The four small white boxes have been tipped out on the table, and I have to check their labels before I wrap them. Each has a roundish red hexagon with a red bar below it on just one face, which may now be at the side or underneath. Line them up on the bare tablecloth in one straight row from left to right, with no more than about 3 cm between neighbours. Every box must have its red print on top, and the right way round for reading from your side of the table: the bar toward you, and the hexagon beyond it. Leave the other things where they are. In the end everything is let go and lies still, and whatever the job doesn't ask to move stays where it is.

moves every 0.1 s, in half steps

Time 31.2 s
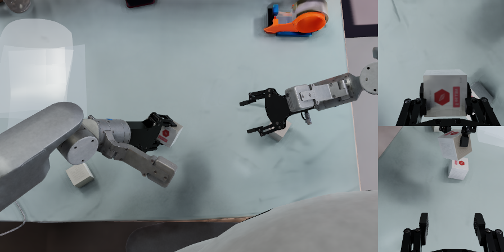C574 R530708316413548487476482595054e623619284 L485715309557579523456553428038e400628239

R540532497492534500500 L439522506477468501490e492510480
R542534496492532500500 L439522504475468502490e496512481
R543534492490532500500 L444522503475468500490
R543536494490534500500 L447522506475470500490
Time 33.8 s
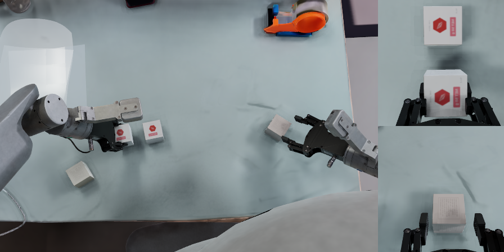C574 R558731316428550548555500583054e633625268 L458734311542590510522500402039e404636241

hold
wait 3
R493518504500500500509 L506518501
R486532507500498500509 L511532505
R480532506500498500507 L514534501
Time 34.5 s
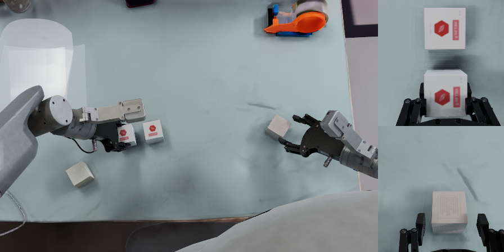C574 R557735317428551548555500583061e631628270 L459738312542590510522500402039e406638242

R489518504 L506520499
R490512506 L502508499
R490514508
R486514507
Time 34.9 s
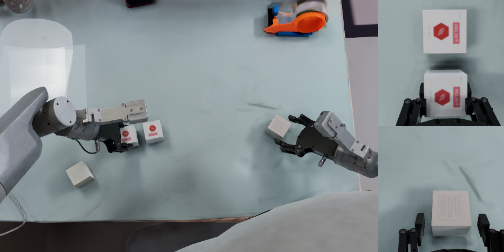C574 R556738317428551548555500583062e629631271 L460740312542590510522500402039e407639243

R488512505
R490510508
R490508508
R490508506
